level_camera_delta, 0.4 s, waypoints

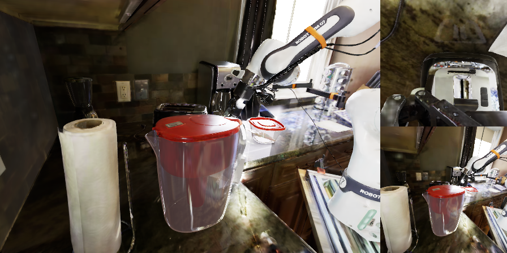R 164 258 758, -42 90 9, -8 6 -100, 88. Camera 399, 1 36 93, 100 -3 0

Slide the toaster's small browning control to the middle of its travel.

R473551501499500500501
